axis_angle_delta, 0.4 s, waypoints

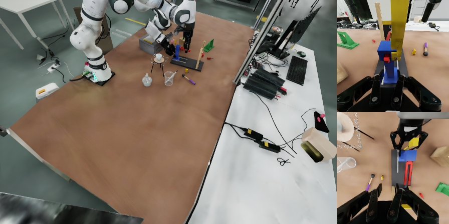R 518 -52 178, 11 2 -99, -14 99 1, 48. L 400 6 55, 80 11 -59, 14 -99 0, 45. Camera 860 -1147 876, -22 54 -81, 89 46 7

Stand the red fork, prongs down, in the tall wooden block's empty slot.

right position: -3.7 4.2 3.6; rotation: -0.29 0.96 -0.04 4.2; gripper: 4.8
left position: 0.0 0.0 0.0; gripper: 4.6
